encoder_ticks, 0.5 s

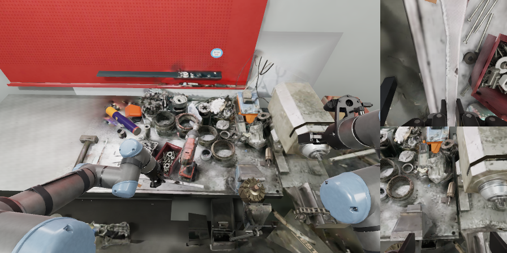R joints -72 -53 -111 -77 81 15, 375 -412 441, 51 -1 -86, 1 -100 1, 87. L joints -93 -90 -135 -37 74 -89, 398 118 79, 11 -28 -95, 99 -9 14, 14. Camera -52 -24 959, 67 3 -74, 5 -100 1
1229,1448,782,1174,2966,2215,87,986,1023,512,1626,2886,1039,14

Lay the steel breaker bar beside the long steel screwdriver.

1229,1448,782,1174,2966,2215,87,1206,1196,519,1382,2954,1456,0
